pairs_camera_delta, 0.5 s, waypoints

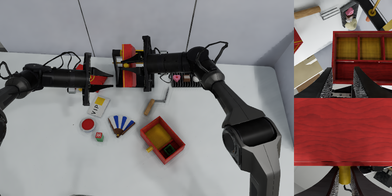R -67 -101 740, -93 0 36, 2 100 6, 14. L -123 -57 778, 90 2 44, 4 -100 -5, 25. Camera 827, 0 -50 -87

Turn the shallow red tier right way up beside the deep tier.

R: position x=-3 y=-19 z=-11 rotation rx=-0.9 ry=-2.6 rz=+4.0 grip=-14 | L: grip=-1
